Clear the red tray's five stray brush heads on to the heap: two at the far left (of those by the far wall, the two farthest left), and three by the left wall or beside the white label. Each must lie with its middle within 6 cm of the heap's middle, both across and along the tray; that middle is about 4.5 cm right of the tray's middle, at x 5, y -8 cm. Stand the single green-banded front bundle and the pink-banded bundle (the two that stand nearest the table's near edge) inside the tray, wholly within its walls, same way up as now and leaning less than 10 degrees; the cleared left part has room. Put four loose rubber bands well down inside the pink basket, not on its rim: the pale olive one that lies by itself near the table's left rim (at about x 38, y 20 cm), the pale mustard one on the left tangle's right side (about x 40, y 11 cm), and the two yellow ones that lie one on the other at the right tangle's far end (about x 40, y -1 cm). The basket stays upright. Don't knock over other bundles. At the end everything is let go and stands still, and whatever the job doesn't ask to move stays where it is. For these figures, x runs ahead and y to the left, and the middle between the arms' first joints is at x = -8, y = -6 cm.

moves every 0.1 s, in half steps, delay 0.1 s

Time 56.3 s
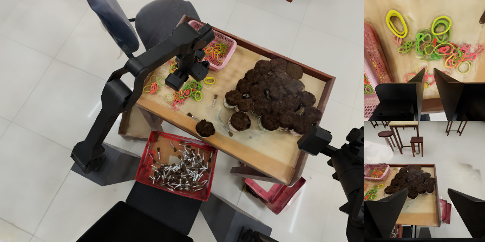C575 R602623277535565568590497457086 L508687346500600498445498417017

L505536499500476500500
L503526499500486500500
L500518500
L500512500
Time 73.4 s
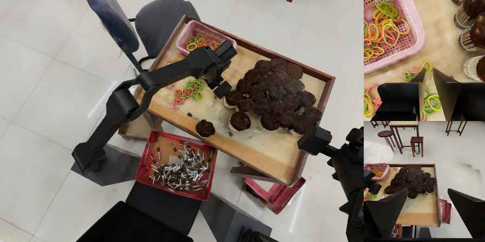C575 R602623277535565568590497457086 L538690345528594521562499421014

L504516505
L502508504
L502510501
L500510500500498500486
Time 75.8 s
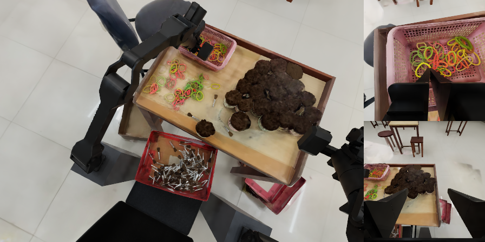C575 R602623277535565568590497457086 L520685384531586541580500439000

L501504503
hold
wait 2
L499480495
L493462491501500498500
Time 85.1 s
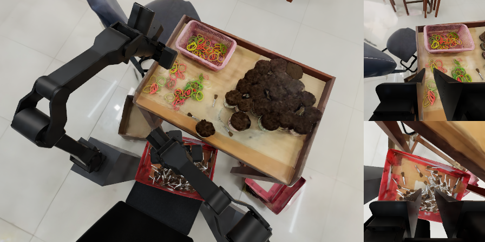C575 R500702272507599513599492507027 L486656361533580551584500446017

R405570495481488505493
R414564496482488503500
R438544499487492502500
R462528498492496502500
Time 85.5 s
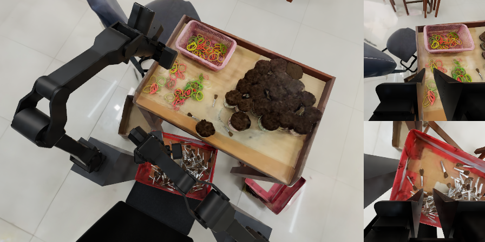C575 R481717270504600499599496515019 L486656361533580551584500446017

R482512499
R495502501
hold
hold
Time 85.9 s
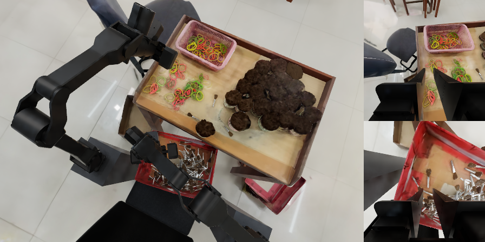C575 R479719270504600497599497516019 L486656361533580551584500446017

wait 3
R501510503
R500520504
R502538508
R503550511
R502542508
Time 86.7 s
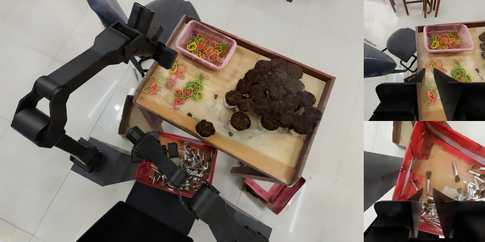C575 R480725272503600497599497516019 L486656361533580551584500446017

R501528505
R501516503
R499512502
R500512500
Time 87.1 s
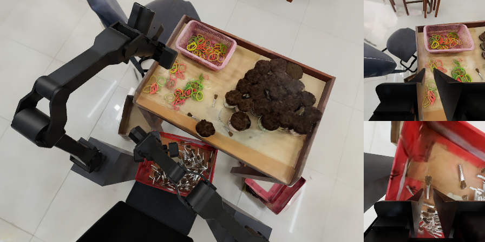C575 R480729272503600497599497516019 L486656361533580551584500446017

R498510499
R500508500
R501506498
R501506498
R501506498
R501508498
R501508498
R501506498
R501506498
R501508498
R501508498
R501506498
R501506498
R501508498
R500506500
R501506498
R501506498
R501506498
R501508498
R501504498
R501500498
R500502500501500498481
R501506498499500497481
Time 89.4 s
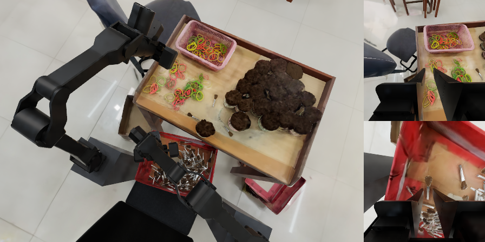C575 R480729272503600498599497516013 L486656361533580551584500446017

R500504500501500498493
R503504499
R505486499
R507466500
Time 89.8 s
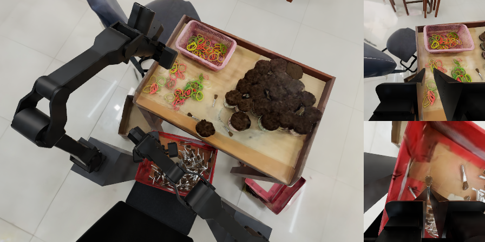C575 R480729272504600498599497517002 L486656361533580551584500446017

R531444490498496499498
R550432483500490500498
R587458470500486500498
R613484462500482500498
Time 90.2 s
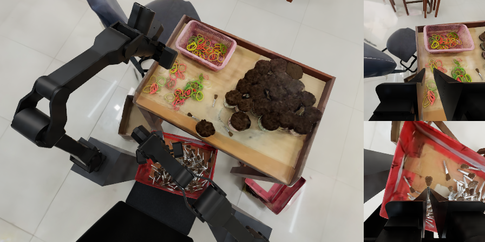C575 R487719270504600498598496520002 L486656361533580551584500446017

R628502457498480499498
R626500456498480499498
R603514463501484498498
R579526472501488498498
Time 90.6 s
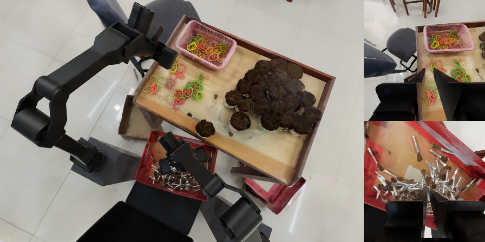C575 R513718261504600497594497534002 L486656361533580551584500446017

R541528485500492500498
R517526494
R503514499
R501506498
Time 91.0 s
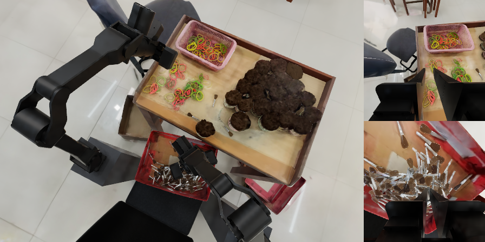C575 R519722260504600498593497537002 L486656361533580551584500446017

hold
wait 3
R500500500500500500514
R500498500500500500514
R492486502500500500513
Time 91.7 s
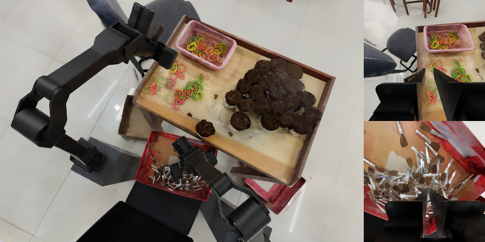C575 R519722260504600498593497537018 L486656361533580551584500446017

R485472503
R456466511502494501500
R434470514500490500500
R403488519500488500500
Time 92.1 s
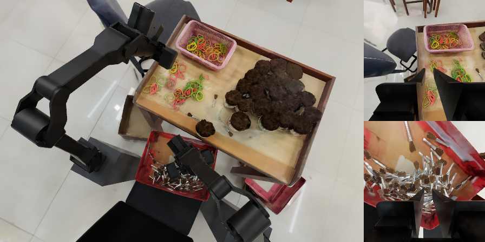C575 R511717261504600499591497541016 L486656361533580551584500446017

R389506523500488500500
R381514525499486502500
R381512525499486502500
R392512522500486500500
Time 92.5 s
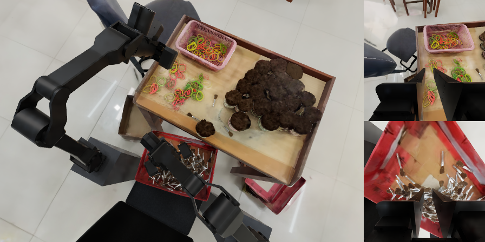C575 R488719266504600499587497549016 L486656361533580551584500446017

R405510520500488500500
R434508514500492500500
R457504510500496500500
R482502503
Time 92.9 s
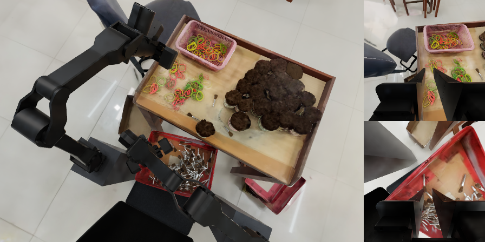C575 R473722269504600499584497555016 L486656361533580551584500446017

R495502501
hold
hold
hold
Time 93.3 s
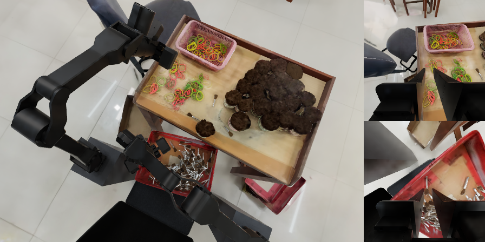C575 R473722269504600499584497555016 L486656361533580551584500446017

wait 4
R500510500500498500500
R498520499498496499500
R497528501497494501500
R497530501499494502500
R497524501
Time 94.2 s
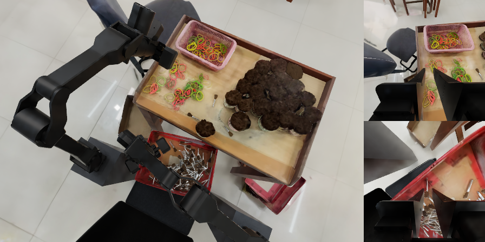C575 R472727269504600498582498557016 L486656361533580551584500446017

R500516500
R501512498
R500508500
R500504500500498500484
